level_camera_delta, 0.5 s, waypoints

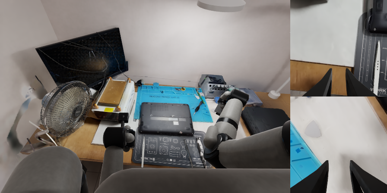R 428 628 471, 27 90 34, 79 0 -61, 31. L -92 615 320, -1 90 44, 100 1 0, 19. Base. Camera 690, 0 72 70, 100 0 0

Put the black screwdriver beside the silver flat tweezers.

R500500500500500500501 L500500500500500500501 B520515501
